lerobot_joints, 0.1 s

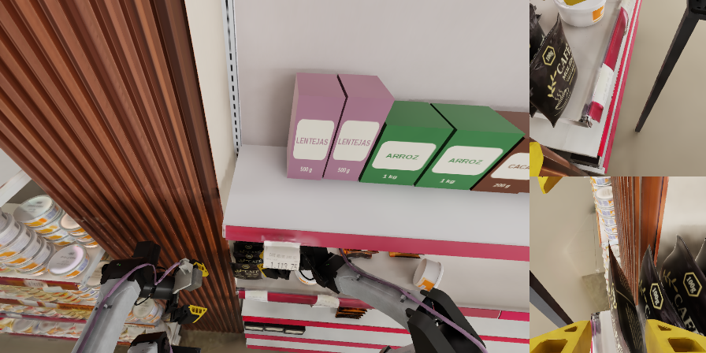R joints 40 90 51 5 -39 -18, 252 37 158, 9 90 -43, 99 -13 -7, 30. L joints 11 57 44 -79 57 87, 147 198 174, 14 -82 -55, -97 -21 7, 94. Camera -56 29 852, 71 3 -71, 6 -100 3
{"right_j1.pos": 40.5, "right_j2.pos": 90.1, "right_j3.pos": 51.0, "right_j4.pos": 5.2, "right_j5.pos": -38.7, "right_j6.pos": -18.4, "right_grip.pos": 32, "left_j1.pos": 10.6, "left_j2.pos": 56.8, "left_j3.pos": 43.9, "left_j4.pos": -78.5, "left_j5.pos": 56.7, "left_j6.pos": 86.7, "left_grip.pos": 99}

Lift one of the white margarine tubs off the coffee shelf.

{"right_j1.pos": 37.2, "right_j2.pos": 80.7, "right_j3.pos": 45.4, "right_j4.pos": 1.6, "right_j5.pos": -36.7, "right_j6.pos": -14.9, "right_grip.pos": 33, "left_j1.pos": 10.6, "left_j2.pos": 56.8, "left_j3.pos": 43.9, "left_j4.pos": -78.5, "left_j5.pos": 56.7, "left_j6.pos": 86.7, "left_grip.pos": 99}
